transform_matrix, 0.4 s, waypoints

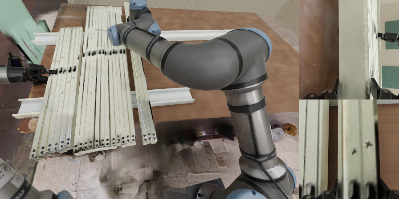R 863 -136 81, 25 -1 -97, -5 -100 -1, 60. L 706 319 63, 20 -92 -33, -2 -34 94, 51. Camera 130 -20 657, 50 -19 -84, -20 -97 10
right matrix: 0.966 -0.045 0.254 0.863 -0.045 -0.999 -0.006 -0.136 0.254 -0.006 -0.967 0.081; gripper: 0.060
left matrix: 0.980 -0.017 0.197 0.706 0.180 -0.342 -0.922 0.319 0.083 0.940 -0.332 0.063; gripper: 0.051

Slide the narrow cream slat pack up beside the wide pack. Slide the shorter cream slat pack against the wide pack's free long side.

right matrix: 0.967 -0.034 0.254 0.865 -0.034 -0.999 -0.008 -0.136 0.254 -0.001 -0.967 0.075; gripper: 0.021
left matrix: 0.981 -0.014 0.194 0.704 0.177 -0.342 -0.923 0.311 0.080 0.939 -0.333 0.061; gripper: 0.014
